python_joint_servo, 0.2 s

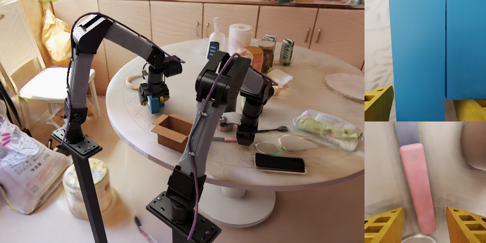R joints 4 118 81 -45 -9 -112, 406 -202 17, 12 17 -98, 88 44 19, 44. L joints -20 108 70 -50 -20 -81, 340 200 42, 15 31 -94, 88 -47 -1, 61. Camera -427 -637 730, 61 54 -57, 66 -75 0
right.servo_j([0.075, 2.067, 1.414, -0.782, -0.163, -1.956])
right.gripper.move(0.044)
left.servo_j([-0.341, 1.884, 1.230, -0.879, -0.349, -1.406])
left.gripper.move(0.061)

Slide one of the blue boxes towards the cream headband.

right.servo_j([0.078, 2.076, 1.412, -0.768, -0.153, -1.947])
right.gripper.move(0.043)
left.servo_j([-0.334, 1.882, 1.228, -0.870, -0.335, -1.392])
left.gripper.move(0.062)
